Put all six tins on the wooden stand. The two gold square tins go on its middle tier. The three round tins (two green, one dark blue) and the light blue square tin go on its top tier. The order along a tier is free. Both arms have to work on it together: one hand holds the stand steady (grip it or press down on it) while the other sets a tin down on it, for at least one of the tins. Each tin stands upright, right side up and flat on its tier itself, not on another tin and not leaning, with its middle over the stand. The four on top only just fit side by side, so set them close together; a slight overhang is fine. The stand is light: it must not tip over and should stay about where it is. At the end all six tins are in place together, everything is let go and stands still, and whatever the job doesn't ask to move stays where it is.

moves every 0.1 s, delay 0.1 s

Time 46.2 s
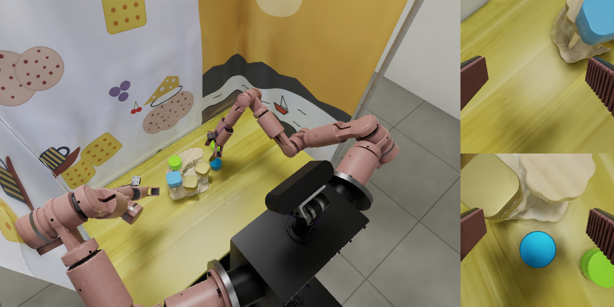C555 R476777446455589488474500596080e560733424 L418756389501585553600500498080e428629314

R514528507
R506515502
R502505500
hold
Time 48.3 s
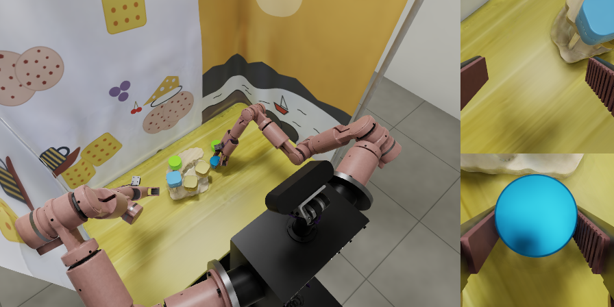C555 R483794447459590489475500597055e567740422 L418756389501585553600500498080e428629314

R510449503
R505445502
R493445501
R482448499
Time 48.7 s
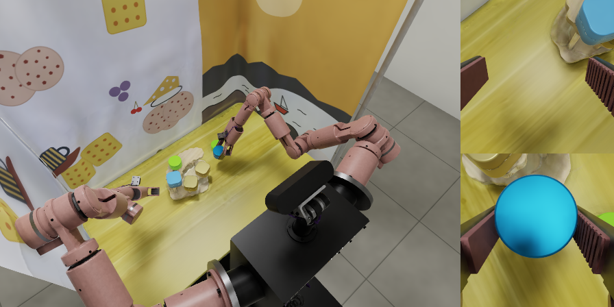C555 R485772448458590489475500597055e562733426 L418756389501585553600500498080e428629314

R466458496
R455468494
R449477491499500501500
R446483490
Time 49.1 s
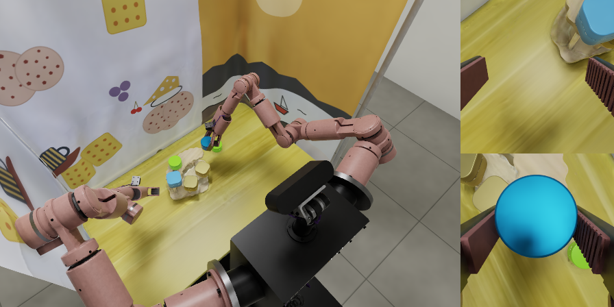C555 R468758447458590490476500597055e550716428 L418756389501585553600500498080e428629314

R448491490
R450496490
R472509493
R494518496
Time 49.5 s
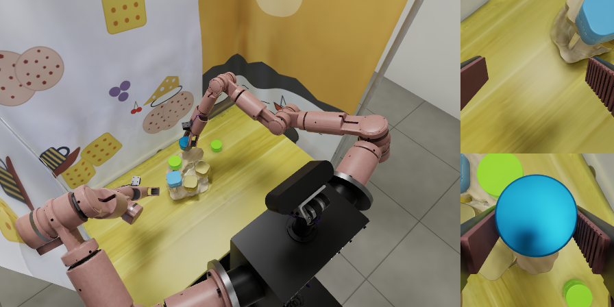C555 R449757443457590489476500597055e542700426 L418756389501585553600500498080e428629314

R501515499
R500504500
hold
hold
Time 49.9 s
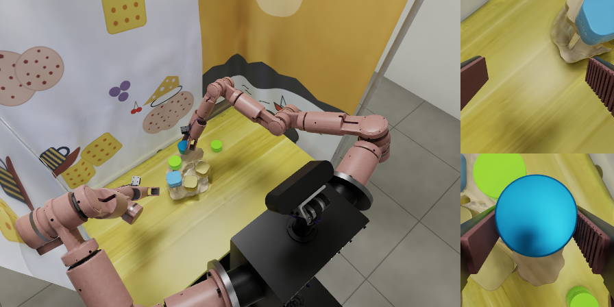C555 R449762443458590489476501597055e542700425 L418756389501585553600500498080e428629314

hold
hold
R500509501
R499518503
R499521501
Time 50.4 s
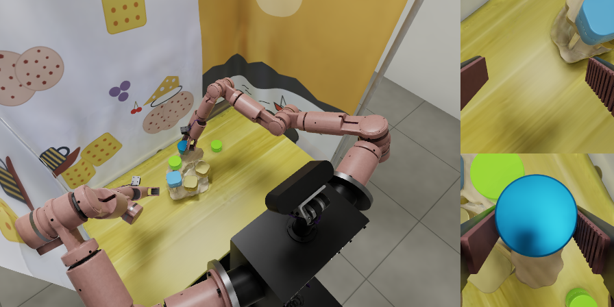C555 R449765443457590489476500597055e542700425 L418756389501585553600500498080e428629314

R499520498
R499516496
R499512496
R499508498
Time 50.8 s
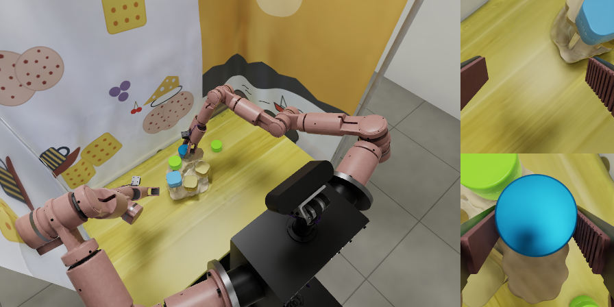C555 R448771443457590489476500597055e543702425 L418756389501585553600500498080e428629314

R500505500
R500502500500500500514
R500501500500500500514
R500501500500500500511
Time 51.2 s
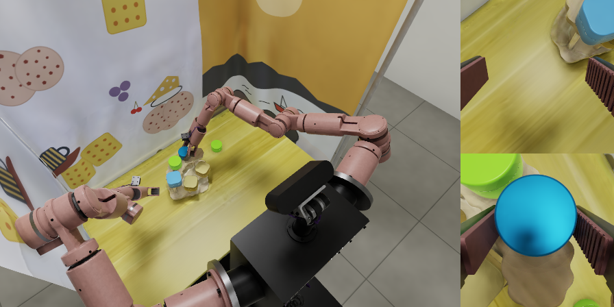C555 R448773443457590489476500597065e543702425 L418756389501585553600500498080e428629314

hold
hold
hold
R507489502
R513477504
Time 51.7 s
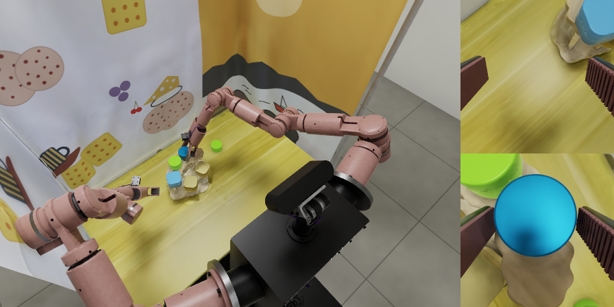C555 R450771443458590489476500597067e544704425 L418756389501585553600500498080e428629314

R524470514501503500500
R534466523501505500500
R539487534501507501514
R541508542500509501514
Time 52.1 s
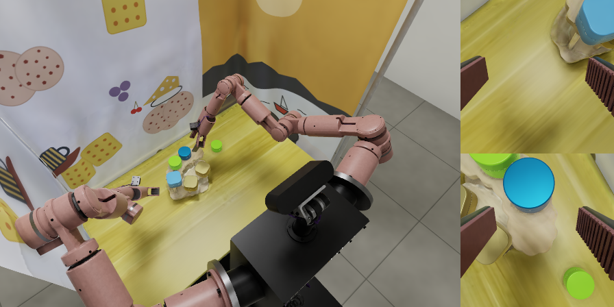C555 R462760451456590492481499598070e548713428 L418756389501585553600500498080e428629314

R539528542500510499511
R533537541500509499500
R529543536500508500500
R527544535500508500500e519525500
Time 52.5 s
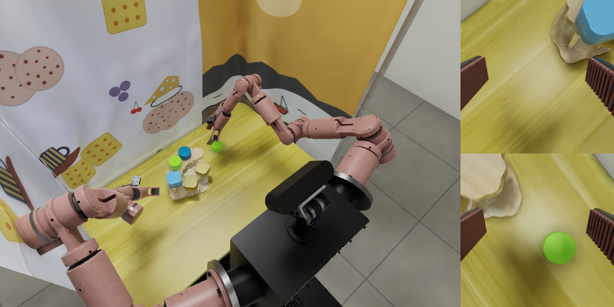C555 R476774469456590498495499600080e557725432 L418756389501585553600500498080e428629314

R519539522500506499500e512518496
R511532511500504500500
R505517504
R502505500
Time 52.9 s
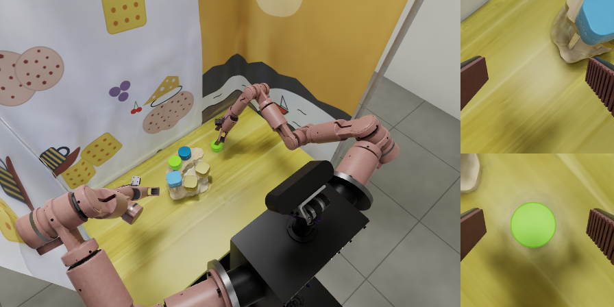C555 R482787475456590501501499600080e562731432 L418756389501585553600500498080e428629314

hold
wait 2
R498511499499500500500
R496523497
R498527497
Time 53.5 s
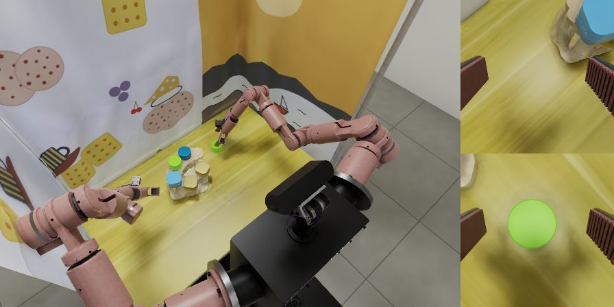C555 R481791476456590501501499600080e563732431 L418756389501585553600500498080e428629314

R500528498
R501523499
R501517499
R500509500499500499460
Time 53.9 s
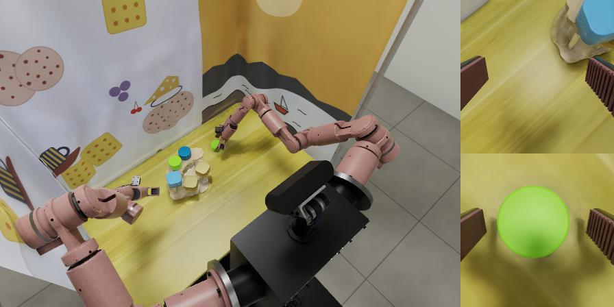C555 R481800475456590501501500600080e564734430 L418756389501585553600500498080e428629314

R500504499499500499460
R500501500500500500460
R500501500500500500474
R500500500500500500474
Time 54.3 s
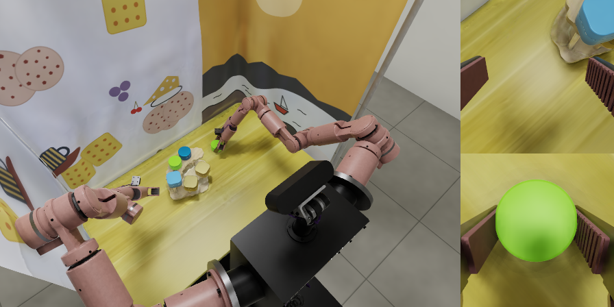C555 R481801474456590500501501600054e564734430 L418756389501585553600500498080e428629314

R500500500500500500474
hold
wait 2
R499489499500500500505
R499477498
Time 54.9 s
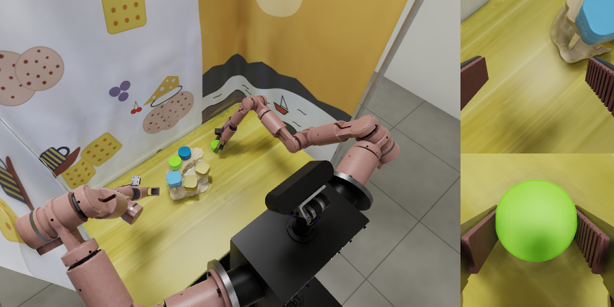C555 R481800474457590500501501600054e563733430 L418756389501585553600500498080e428629314

R495460493
R491448488
R485445480501501501500
R481447474
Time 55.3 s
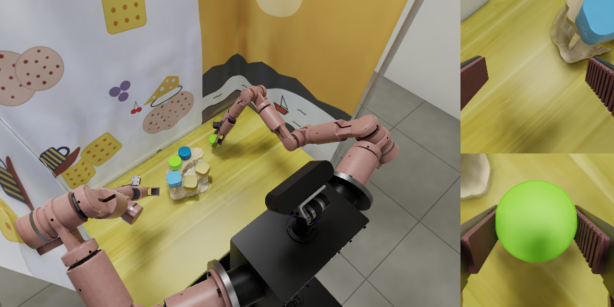C555 R478781469457590500502501600054e559729429 L418756389501585553600500498080e428629314

R477451467
R476453464501501501500
R475457462
R474460461
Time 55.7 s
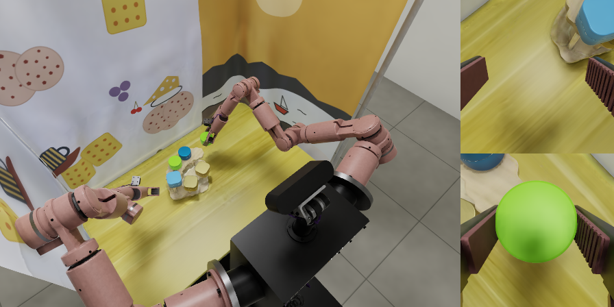C555 R468761454456590502504500600054e551722423 L418756389501585553600500498080e428629314

R483488475
R492514489e498506486
R499516497e501506491
R500504498
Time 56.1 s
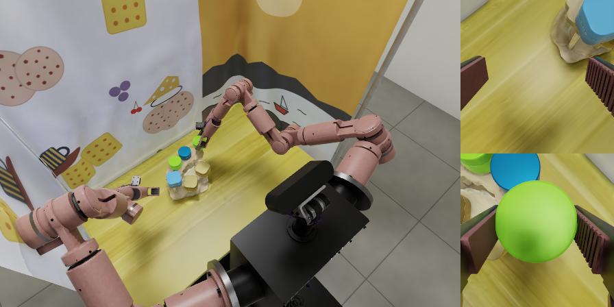C555 R464761448456590502504500600054e548720419 L418756389501585553600500498080e428629314

hold
hold
R499509499
R499518498
R499522498
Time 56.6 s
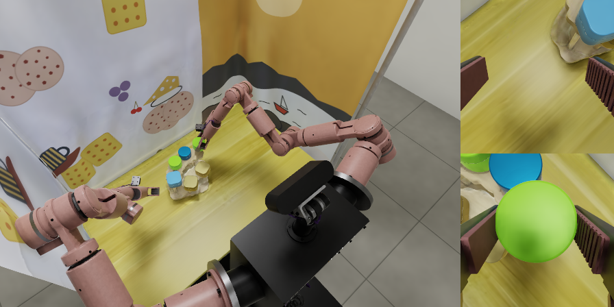C555 R464763448456590502504499600054e548721417 L418756389501585553600500498080e428629314

R497521498
R497517498
R498513498
R499508499
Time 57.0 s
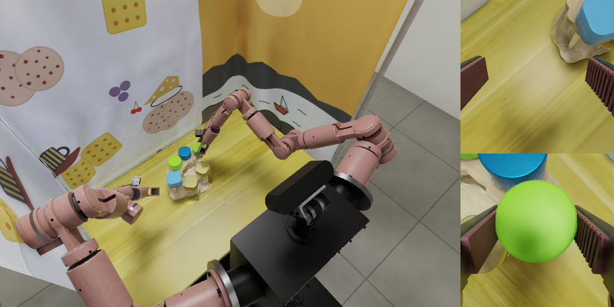C555 R462772447456590502504499600054e549724416 L418756389501585553600500498080e428629314

R500504500
R500502500500500499514
R500502500500500499514
R500501500500500500511
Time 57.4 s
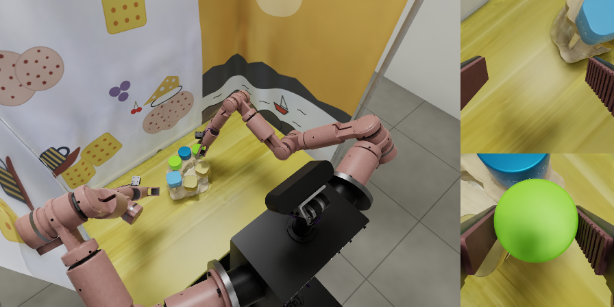C555 R462773446457590502503500600065e550724416 L418756389501585553600500498080e428629314

hold
hold
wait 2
R500489500
R500477500
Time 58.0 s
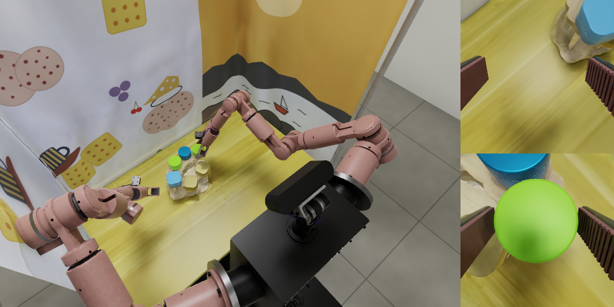C555 R463772446457590502503500600067e549723416 L418756389501585553600500498080e428629314

R500460501
R501449500
R502444501500500501515
R503445501500500500515
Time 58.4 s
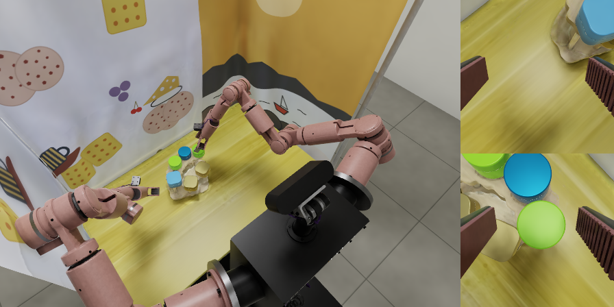C555 R463753445457590501503501600070e545715418 L418756389501585553600500498080e428629314

R502456501501501500511
R502467500
R502484500
R500495501
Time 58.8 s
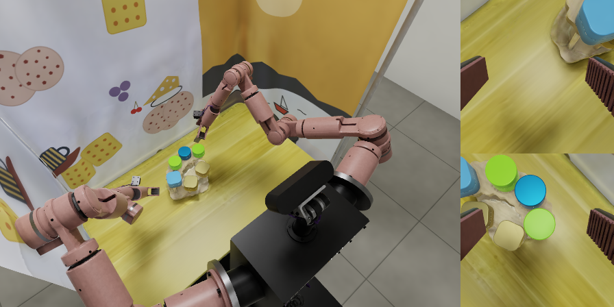C555 R464738446456590502503499600080e542706420 L418756389501585553600500498080e428629314

hold
hold
hold
hold
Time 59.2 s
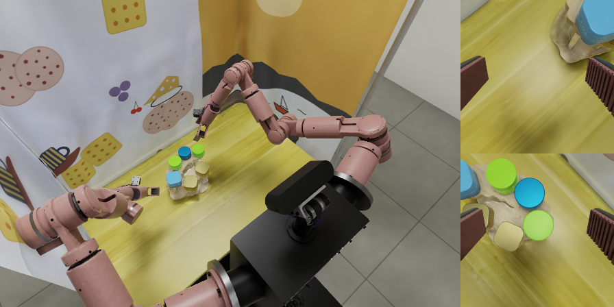C555 R464738446456590502503499600080e542706420 L418756389501585553600500498080e428629314

hold
hold
hold
hold
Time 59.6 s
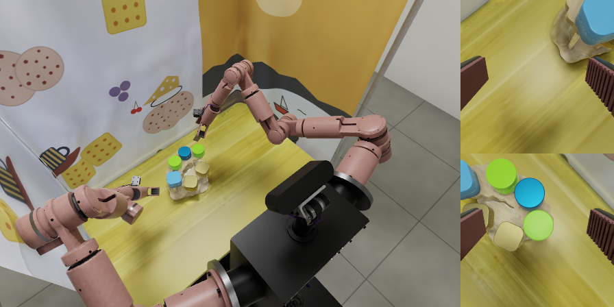C555 R464738446456590502503499600080e542706420 L418756389501585553600500498080e428629314

hold
hold
hold
hold
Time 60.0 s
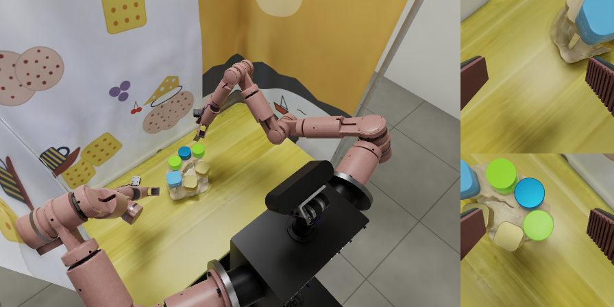C555 R464738446456590502503499600080e542706420 L418756389501585553600500498080e428629314

done
